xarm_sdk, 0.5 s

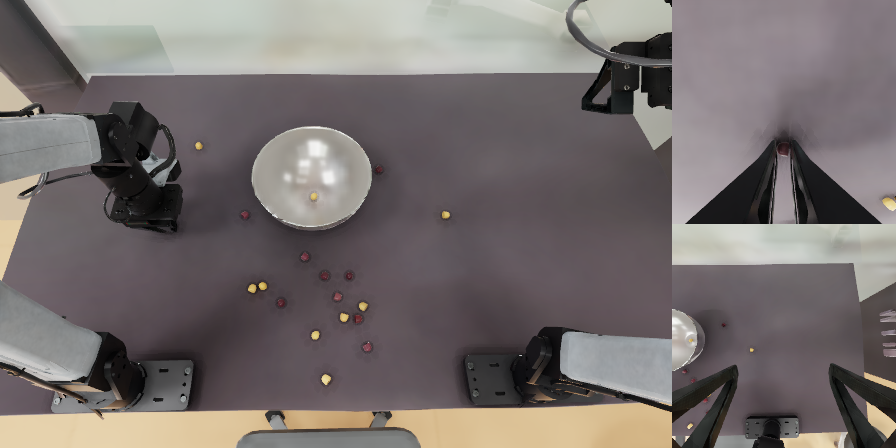R 279 -357 311, 47 0 -88, 0 -100 0, 98. L 270 299 15, -2 0 -100, 2 -100 0, 17. Camera -33 -2 617, 45 -2 -89, -2 -100 1
right.set_servo_cartesian([278.8, -356.7, 310.6, -179.8, -28.0, -0.1])
right.set_gripper_position(850)
left.set_servo_cartesian([269.9, 298.9, 14.9, -179.7, 1.4, 1.0])
left.set_gripper_position(148)

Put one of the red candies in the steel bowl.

right.set_servo_cartesian([279.0, -356.7, 310.8, -179.8, -28.1, -0.1])
left.set_servo_cartesian([268.3, 292.3, 53.1, -179.6, 1.3, 1.1])
left.set_gripper_position(57)
